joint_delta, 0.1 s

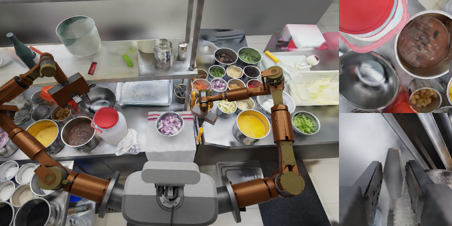R joints 6 72 -17 -91 80 71 -59, 488 -213 43, 26 -17 -95, 51 86 -1, 16. L joints -14 22 -21 -106 -122 107 72, 389 462 338, -10 -10 -99, -72 70 0, 83. Camera -134 -2 1154, 51 1 -86, 3 -100 0

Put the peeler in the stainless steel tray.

R533491513477525519511489 L502501500496502495499501
